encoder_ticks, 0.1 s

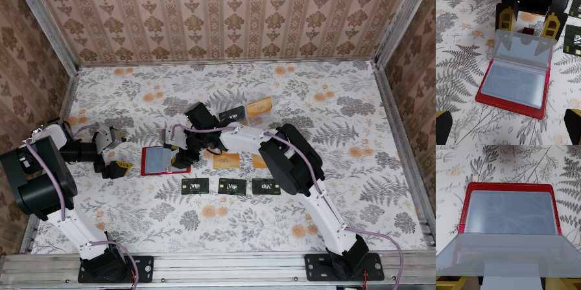R joints 45 137 99 -12 -35 -36, 340 170 27, -4 78 -63, 100 7 2, 45. L joints 25 105 64 -57 56 100, 320 306 84, 28 -78 -56, -94 -34 1, 94. Camera -162 -1 947, 50 3 -86, 0 -100 -3
2560,3609,3179,1911,1646,1634,45,2336,3245,2775,1403,2681,3183,94

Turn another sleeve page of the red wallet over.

2563,3607,3191,1897,1646,1648,46,2336,3245,2775,1403,2681,3183,94
